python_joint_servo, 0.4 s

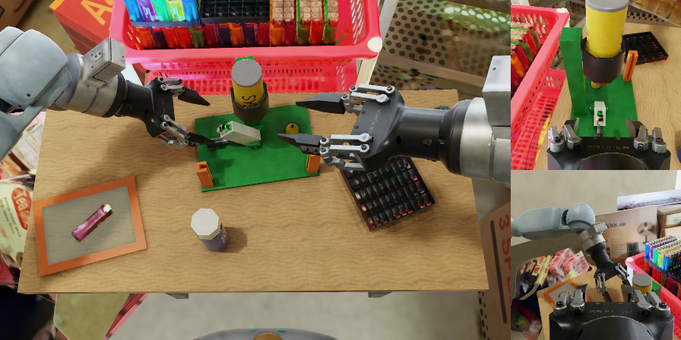R joints -108 -7 93 130 99 -33 -20, 380 -54 856, 33 83 -45, 89 -43 -13, 49. L joints -7 -35 35 -97 -37 36 58, 487 79 632, 9 -67 -74, -99 -14 1, 69. Camera 136 -29 1364, 34 4 -94, -1 -100 -4
right.servo_j([-1.879, -0.129, 1.620, 2.263, 1.728, -0.584, -0.343])
right.gripper.move(0.049)
left.servo_j([-0.117, -0.613, 0.609, -1.684, -0.638, 0.629, 1.010])
left.gripper.move(0.069)

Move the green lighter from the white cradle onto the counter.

right.gripper.move(0.050)
left.servo_j([-0.135, -0.622, 0.636, -1.679, -0.603, 0.633, 1.019])
left.gripper.move(0.070)
